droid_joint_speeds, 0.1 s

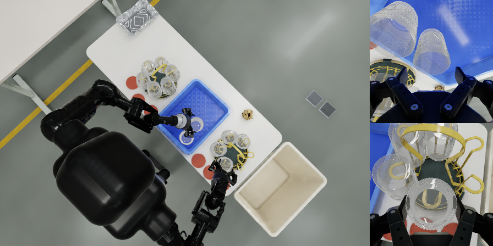R joints -13 -53 72 101 -118 24 -1, 328 -328 175, 60 13 -79, 22 -98 1, 69. L joints -43 4 -7 -76 109 -25 29, 362 -67 127, 34 -28 -90, 63 77 0, 87. Camera 211 -150 1388, 9 9 -99, 72 -70 0

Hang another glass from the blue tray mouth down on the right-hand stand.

[0.01, 0.04, -0.03, -0.03, -0.05, -0.03, 0.00, 0.38, 0.00, 0.00, 0.00, 0.00, 0.00, 0.00, 0.00, 0.00]
